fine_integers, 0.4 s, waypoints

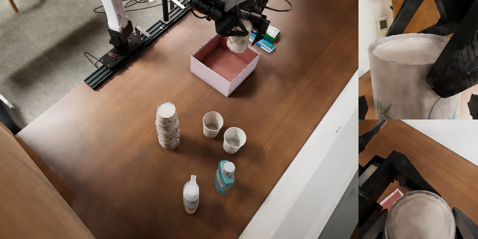R 408 -75 297, 59 55 -60, 68 -73 0, 54. L 406 -69 249, 24 -97 -2, -97 -24 3, 91. Camera 665 -661 871, -30 35 -89, 76 65 0
40781,-7479,29699,-23663,-9358,-11900,5372,40622,-6922,24880,14114,-10716,13577,9127

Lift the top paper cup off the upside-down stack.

40767,-7483,29743,-23588,-9321,-11902,4789,40610,-6918,24907,14060,-10768,13698,8576
